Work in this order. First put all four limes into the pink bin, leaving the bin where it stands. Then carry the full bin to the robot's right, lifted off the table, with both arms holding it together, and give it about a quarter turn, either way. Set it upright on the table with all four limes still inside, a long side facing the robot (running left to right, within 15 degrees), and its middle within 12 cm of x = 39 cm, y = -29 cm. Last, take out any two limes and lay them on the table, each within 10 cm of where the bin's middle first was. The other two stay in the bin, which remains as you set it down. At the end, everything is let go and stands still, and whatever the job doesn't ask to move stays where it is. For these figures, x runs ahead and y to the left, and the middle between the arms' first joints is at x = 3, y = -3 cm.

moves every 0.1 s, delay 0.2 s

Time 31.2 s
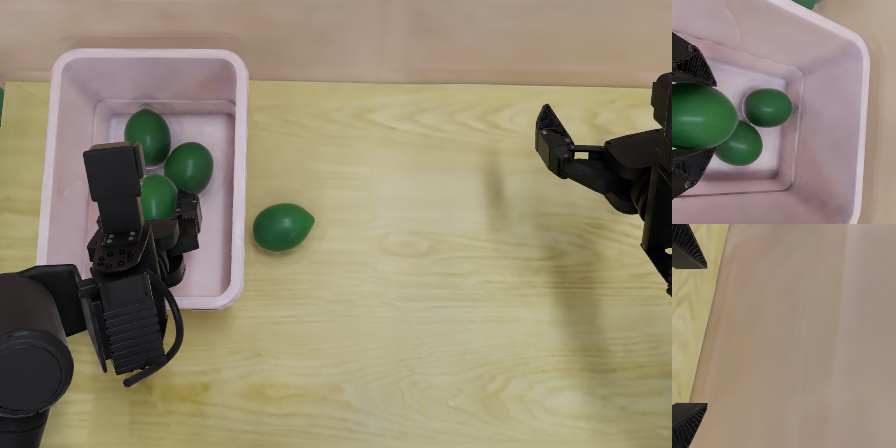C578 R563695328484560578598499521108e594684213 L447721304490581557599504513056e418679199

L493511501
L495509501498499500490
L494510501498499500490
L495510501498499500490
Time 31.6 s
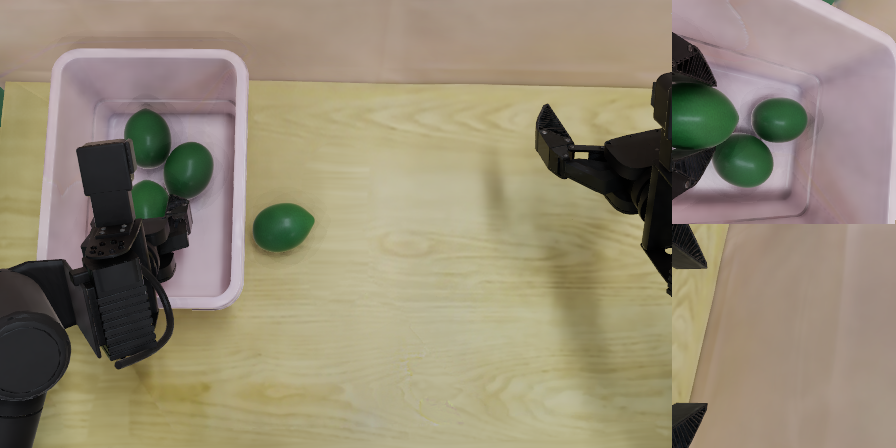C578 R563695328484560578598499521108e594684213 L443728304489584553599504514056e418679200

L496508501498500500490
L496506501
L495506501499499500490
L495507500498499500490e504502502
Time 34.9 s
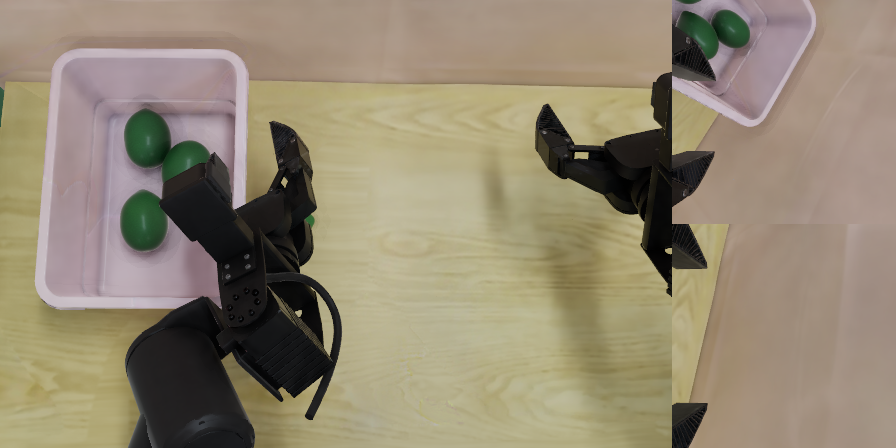C578 R563695328484560578598499521108e594684213 L477694313484554583586468538065e445688193

L524531486501496494500e496498493
L516534486499496497500
L508535484496495498500
L503535482494494499500e501500498
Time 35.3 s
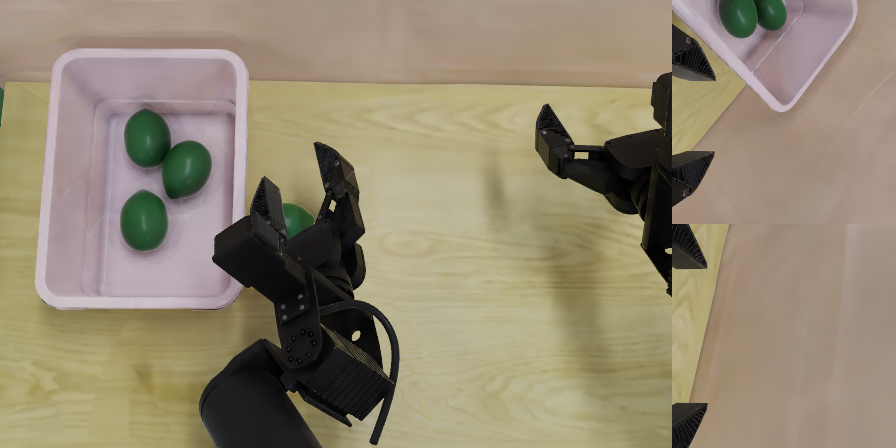C578 R563695328484560578598499521108e594684213 L488702309483549585579456542065e448688187

L500521489496496500500e492501507
L499517492495497501500
L495517491494494501500
L496518491494494501500
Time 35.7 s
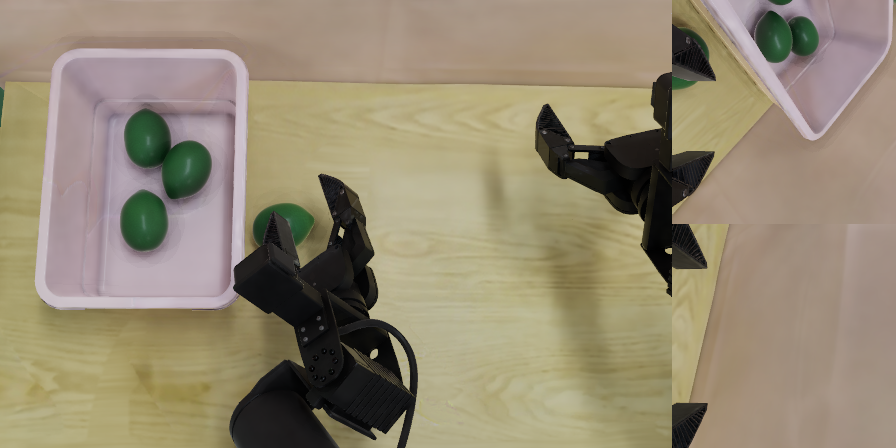C578 R563695328484560578598499521108e594684213 L488713304477555580575458550065e449687186

L497513493495496501500e498501507
L496510494495496501500e496501509
L497507496496497501500
L499507496496497501500
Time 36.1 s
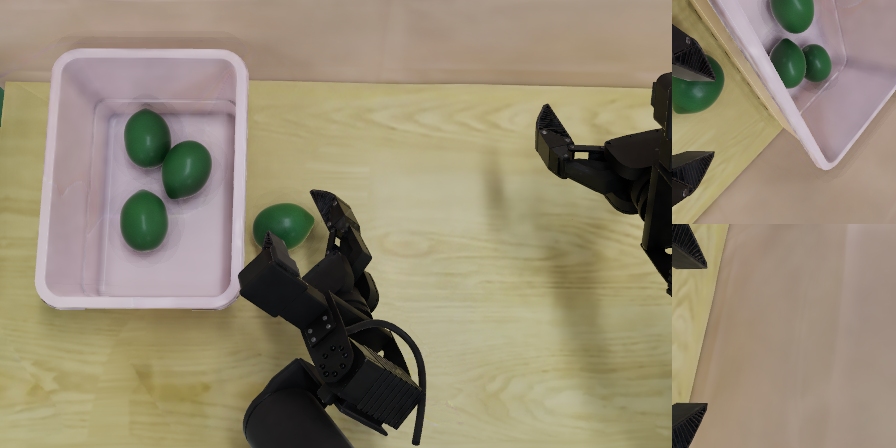C578 R563695328484560578598499521108e594684213 L486719300470561574572463559065e451688187

L498507496496497501500
L497506496496497501500
L497506496496497501500
L498507497497498500500
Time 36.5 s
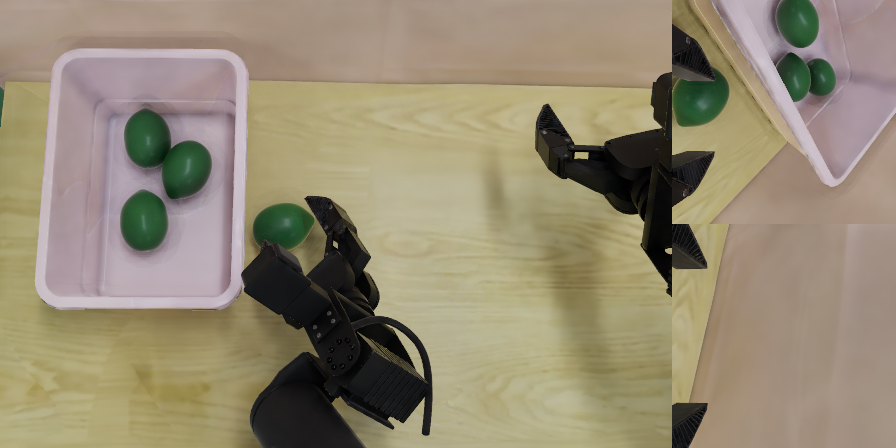C578 R563695328484560578598499521108e594684213 L485722298466564569569468565065e453688188

L499505498
L499502499
Le498501504
hold
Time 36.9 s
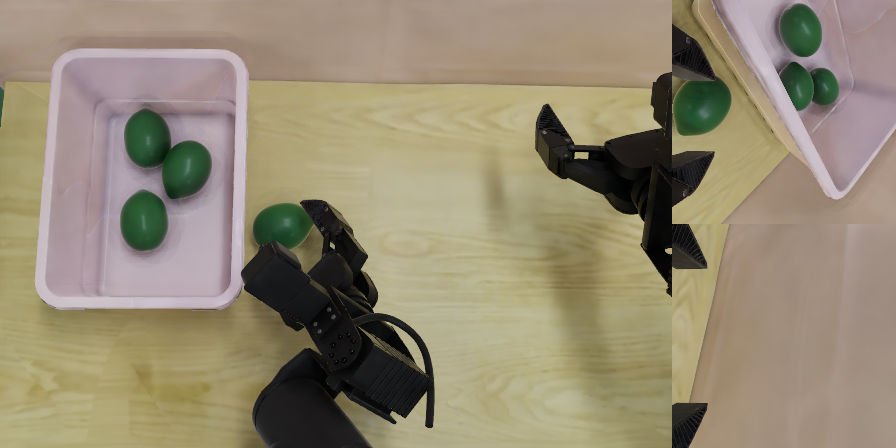C578 R563695328484560578598499521108e594684213 L484723297464566566568470567065e454688189

hold
hold
hold
hold
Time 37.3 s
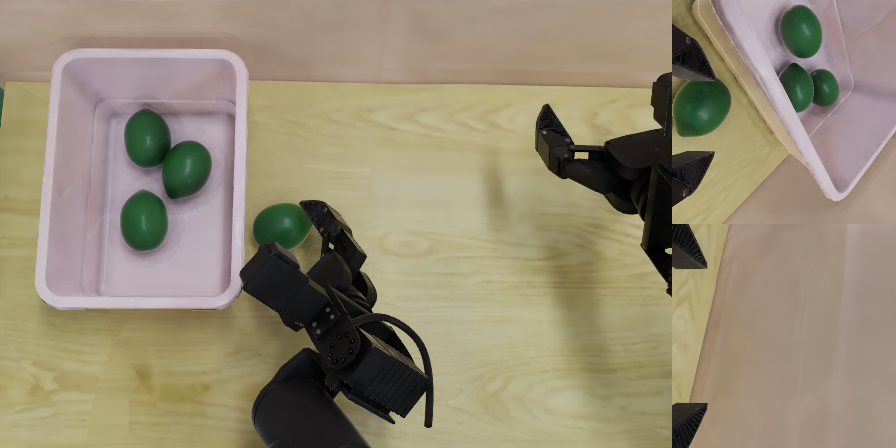C578 R563695328484560578598499521108e594684213 L484724297464566566567470568065e453688189

hold
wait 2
L497511503501503498519
L495519506503505496519
L492516503502503498514
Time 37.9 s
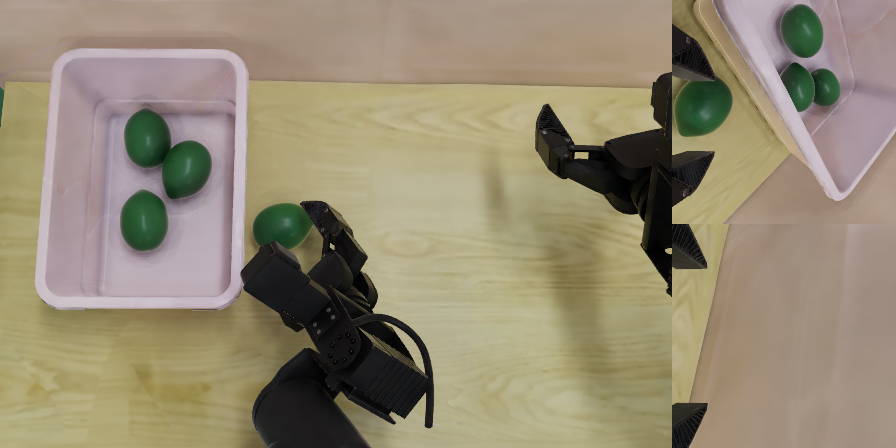C578 R563695328484560578598499521108e594684213 L484724298465566566568469566068e452688189

L495514502500501500506
L498513504499500501500
L499512504e498502511
L500508505499499500500e496501513
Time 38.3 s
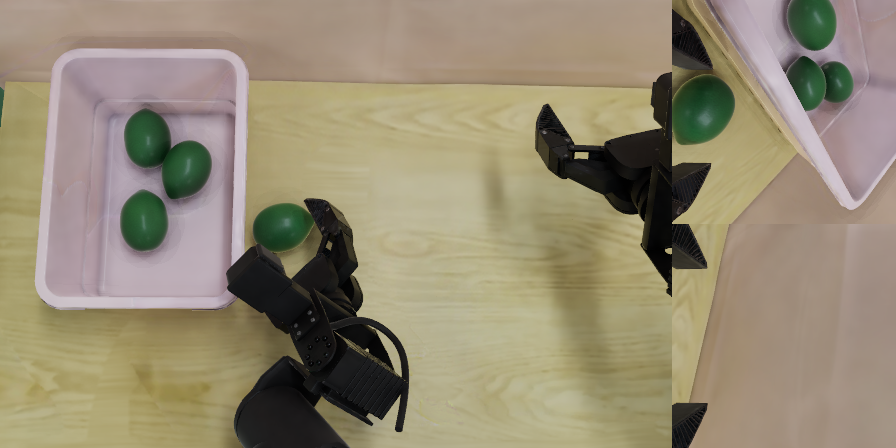C578 R563695328484560578598499521108e594684213 L482731299470566569570467563084e449688188

L499507504
L500503503
L499503502497498502500
L497504503495497504500
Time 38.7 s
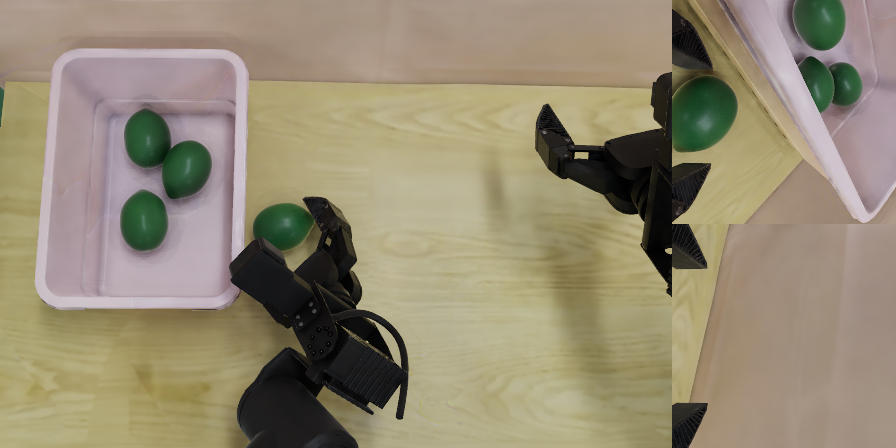C578 R563695328484560578598499521108e594684213 L482734301468567568570468564084e448688192

L496504505495496505500
L495503504496496504500
L498500503e500501509
L499499502e496500505
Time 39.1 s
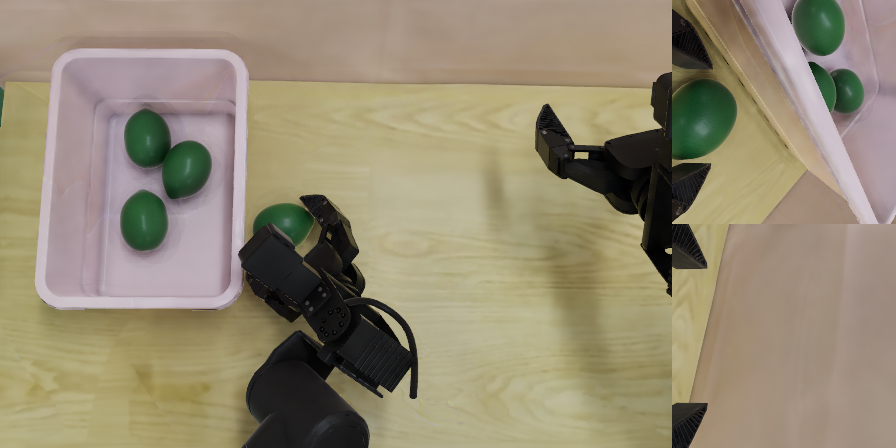C578 R563695328484560578598499521108e594684213 L481737301462569561568477569084e451689195

hold
hold
hold
hold
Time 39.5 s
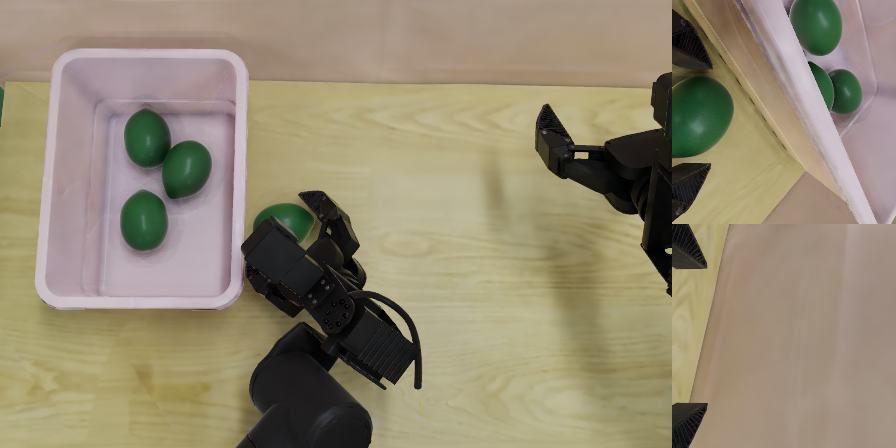C578 R563695328484560578598499521108e594684213 L480737302461569560568478570084e451689197

L500500500500500500460
L500500500500500500460
L500500500500500500460
L500500500500500500469
L507489500503502499469
